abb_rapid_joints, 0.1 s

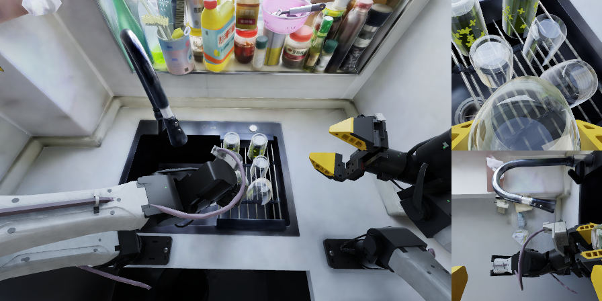R joints 4 37 18 18 -66 89, 189 -143 260, 33 94 0, 0 0 -100, 94. L joints -65 69 30 -11 -15 -32, 172 50 90, 51 -46 -73, -51 -84 18, 62. Camera -20 59 584, 51 1 -86, 2 -100 0
T_ROB_R: MoveAbsJ [3.8,37.1,17.9,17.9,-66.3,88.9], vmax, fine, tool0;
T_ROB_R: g_MoveTo 93.9;
T_ROB_L: MoveAbsJ [-64.7,68.8,30.5,-10.8,-14.9,-31.6], vmax, fine, tool0;
T_ROB_L: g_MoveTo 62.4;

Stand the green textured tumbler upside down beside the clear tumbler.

T_ROB_R: g_MoveTo 94.0;
T_ROB_L: MoveAbsJ [-65.2,70.6,31.7,-10.2,-16.4,-31.7], vmax, fine, tool0;
T_ROB_L: g_MoveTo 48.9;
